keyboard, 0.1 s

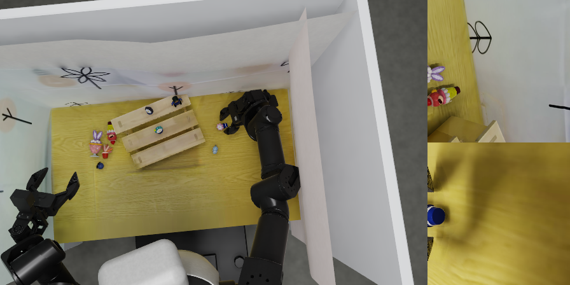R 33 1333 233, -40 89 -21, 29 -9 -95, 44. L -509 1114 50, 12 58 81, 99 -2 -14, 92. Camera 1349, -1 99 12, 100 1 0

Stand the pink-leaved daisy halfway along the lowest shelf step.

R> a1 w1 l1
